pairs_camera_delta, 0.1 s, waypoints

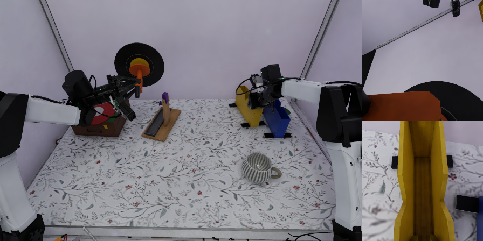R 329 -74 929, -9 18 98, 99 -12 11, 39. L -148 -129 700, 93 -34 16, -3 37 93, 20. Camera 654, -2 -76 -65

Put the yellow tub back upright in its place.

R: position x=+0 y=-10 z=-6 rotation rx=+1.8 ry=-0.4 rz=+0.2 grip=-39 | L: position x=+0 y=-1 z=+0 rotation rx=+0.0 ry=-0.1 rz=+0.2 grip=-20
